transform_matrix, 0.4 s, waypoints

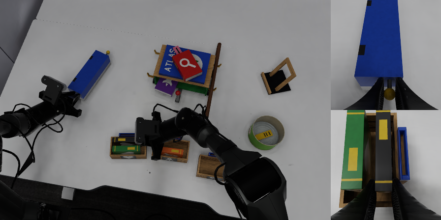R 279 85 52, -12 62 -78, 98 20 0, 15. L 385 334 60, 73 -22 -65, -29 -96 0, 12. Camera 30 -37 944, 38 7 -92, 19 -98 0
right matrix: -0.153 0.981 -0.122 0.279 0.761 0.196 0.618 0.085 0.630 0.001 -0.776 0.052; gripper: 0.015
left matrix: 0.624 -0.290 0.726 0.385 -0.188 -0.957 -0.221 0.334 0.758 0.001 -0.652 0.060; gripper: 0.012

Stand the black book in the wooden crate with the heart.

right gripper: 0.030
left matrix: 0.608 -0.275 0.744 0.388 -0.172 -0.961 -0.215 0.338 0.775 0.003 -0.632 0.064; gripper: 0.032
